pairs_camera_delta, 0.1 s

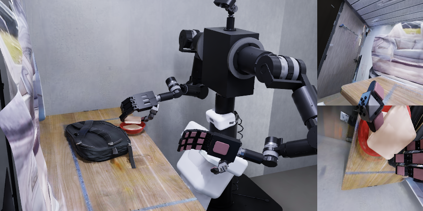R -140 80 2186, -31 93 -21, -92 -24 30, 75, tips -34 88 162, 11 179 201, -18 188 165, -15 209 139. L 223 255 1529, -74 67 -5, 57 67 47, 122, tips -34 -91 164, 69 -223 214, 64 -250 188, 62 -267 155. Camera 915, 0 -94 -34

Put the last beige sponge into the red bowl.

R: position x=-1 y=+1 z=+4 rotation rx=+0.6 ry=-0.1 rz=+0.1 grip=-1 thumb thumb_x=+0 thumb_y=+0 thumb_z=+0 index index_x=+0 index_y=+0 index_z=+0 middle middle_x=+0 middle_y=+0 middle_z=+0 ring ring_x=+0 ring_y=+0 ring_z=+0 | L: thumb thumb_x=+0 thumb_y=+0 thumb_z=+0 index index_x=+0 index_y=+0 index_z=+0 middle middle_x=+0 middle_y=+0 middle_z=+0 ring ring_x=+0 ring_y=+0 ring_z=+0
